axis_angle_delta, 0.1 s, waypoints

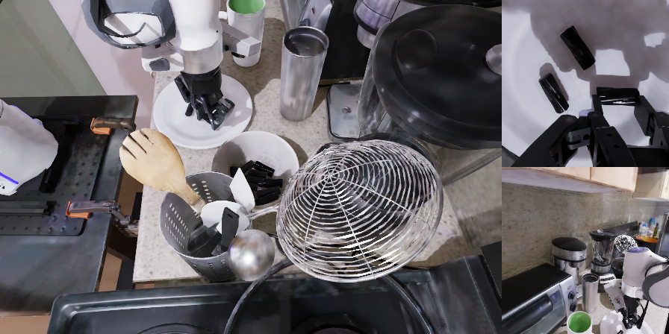R 410 60 25, -3 -1 -100, 78 -62 -2, 37. Camera 498 -343 546, 0 48 -88, 100 -2 -1

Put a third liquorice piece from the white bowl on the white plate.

position: -0.1 0.1 -0.2; rotation: 0.18 -0.98 -0.10 1.5; gripper: 0.0
